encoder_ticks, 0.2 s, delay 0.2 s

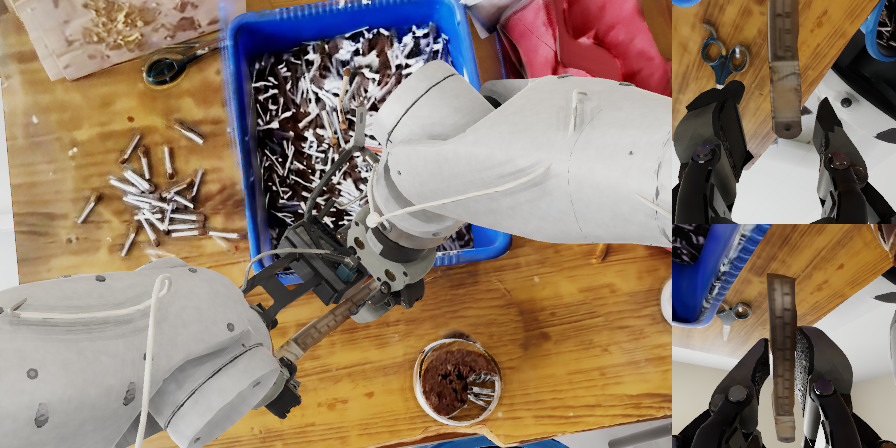R joints 36 -88 -59 -83 157 45 5, 388 -11 127, -19 28 -94, -83 -56 0, 17. L joints -50 -68 51 -121 -35 11 -33, 326 84 177, 11 -15 -98, -83 -56 -1, 43. Camera 190 45 962, 31 -5 -95, -15 -99 0
2453,1045,1379,1104,3831,2563,2106,17,1482,1269,2625,672,1649,2172,1672,43

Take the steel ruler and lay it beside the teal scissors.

2455,1042,1375,1104,3832,2562,2110,0,1482,1271,2626,669,1652,2174,1678,0
